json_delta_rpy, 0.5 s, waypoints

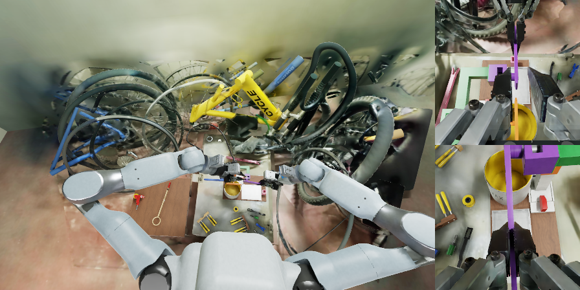R 377 -150 182, 2 58 -81, 100 -2 1, 5. L 377 -64 279, 2 -74 -68, -100 0 -2, 17. Camera 79 34 1187, 46 3 -89, 5 -100 -1

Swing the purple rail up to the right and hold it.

{"right": {"position": {"x": -0.6, "y": -0.2, "z": 15.7}, "rotation": {"roll": -3.0, "pitch": 0.0, "yaw": 0.2}, "grip": 0.03}, "left": {"position": {"x": 0.3, "y": 0.2, "z": 0.1}, "rotation": {"roll": -0.1, "pitch": 0.0, "yaw": 0.0}}}
